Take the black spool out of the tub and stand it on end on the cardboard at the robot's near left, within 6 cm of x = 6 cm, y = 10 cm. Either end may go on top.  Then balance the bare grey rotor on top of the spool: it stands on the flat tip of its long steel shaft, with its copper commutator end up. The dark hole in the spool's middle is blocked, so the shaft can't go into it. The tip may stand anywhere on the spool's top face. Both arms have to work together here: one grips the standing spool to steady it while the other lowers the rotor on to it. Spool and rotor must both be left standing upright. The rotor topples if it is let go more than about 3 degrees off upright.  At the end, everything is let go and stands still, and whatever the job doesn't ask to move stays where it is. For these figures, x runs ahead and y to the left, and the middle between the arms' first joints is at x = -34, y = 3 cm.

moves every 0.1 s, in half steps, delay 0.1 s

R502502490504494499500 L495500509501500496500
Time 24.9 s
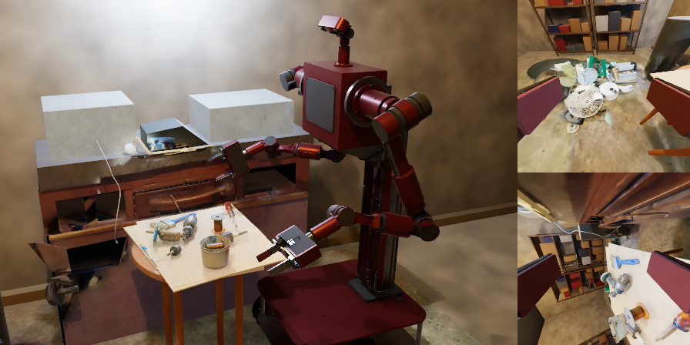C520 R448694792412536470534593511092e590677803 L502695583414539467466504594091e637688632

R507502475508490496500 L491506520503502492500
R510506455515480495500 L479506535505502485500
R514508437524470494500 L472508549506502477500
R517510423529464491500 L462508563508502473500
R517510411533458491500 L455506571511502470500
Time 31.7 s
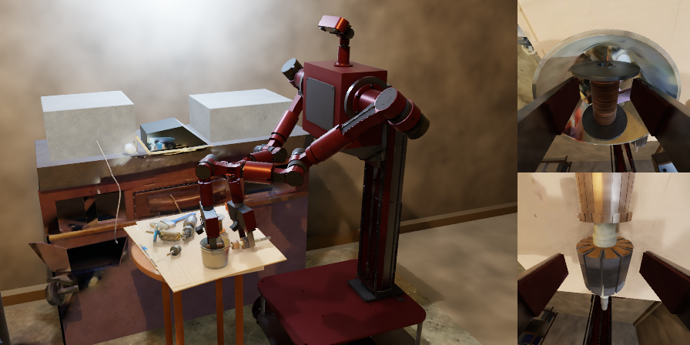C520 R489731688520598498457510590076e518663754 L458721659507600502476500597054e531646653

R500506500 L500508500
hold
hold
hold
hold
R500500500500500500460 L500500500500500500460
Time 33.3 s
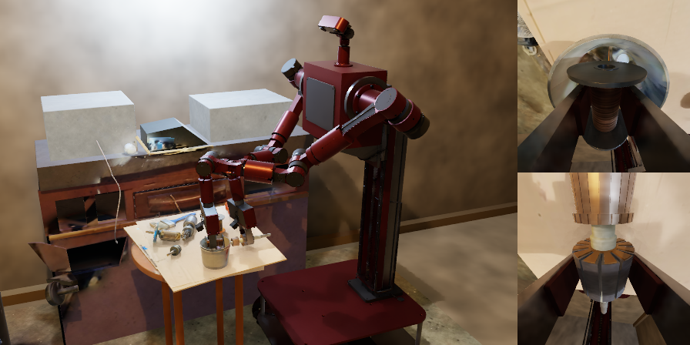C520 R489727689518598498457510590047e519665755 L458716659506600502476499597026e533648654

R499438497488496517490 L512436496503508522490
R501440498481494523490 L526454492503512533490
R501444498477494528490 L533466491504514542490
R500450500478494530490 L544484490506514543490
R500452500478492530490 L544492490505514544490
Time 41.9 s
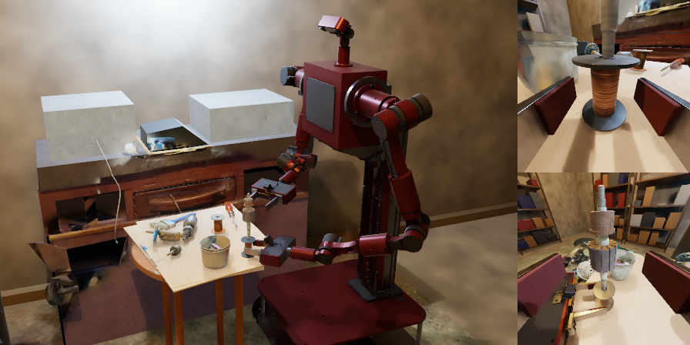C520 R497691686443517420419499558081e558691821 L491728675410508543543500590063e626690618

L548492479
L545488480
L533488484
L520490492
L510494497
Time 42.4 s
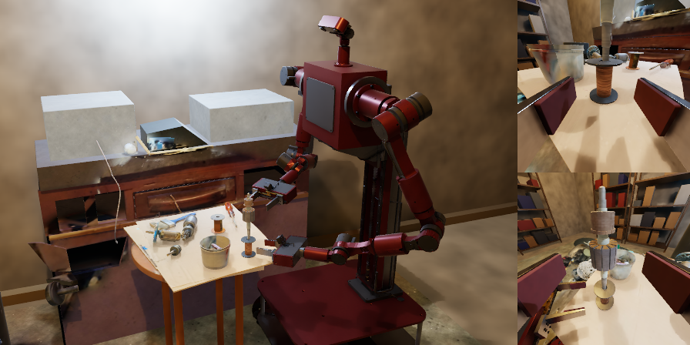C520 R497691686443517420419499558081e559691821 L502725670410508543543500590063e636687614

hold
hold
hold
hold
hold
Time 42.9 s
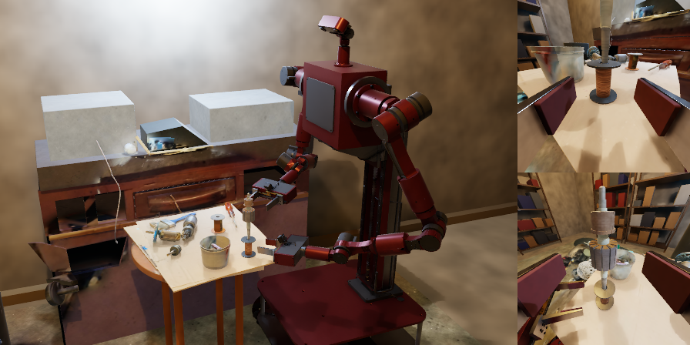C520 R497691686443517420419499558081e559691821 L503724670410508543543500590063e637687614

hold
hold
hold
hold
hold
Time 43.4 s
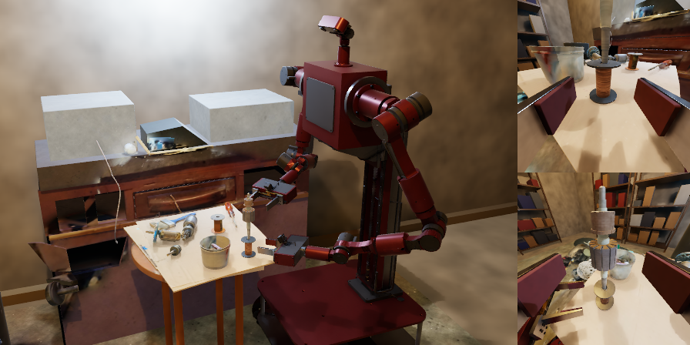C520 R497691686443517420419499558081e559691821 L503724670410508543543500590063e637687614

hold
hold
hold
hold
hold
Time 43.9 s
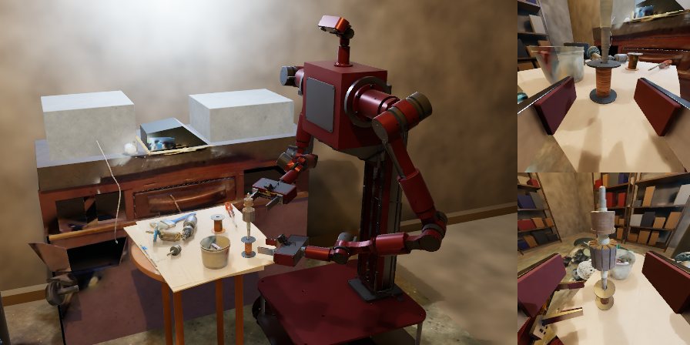C520 R497691686443517420419499558081e559691821 L503724670410508543543500590063e637687614

done
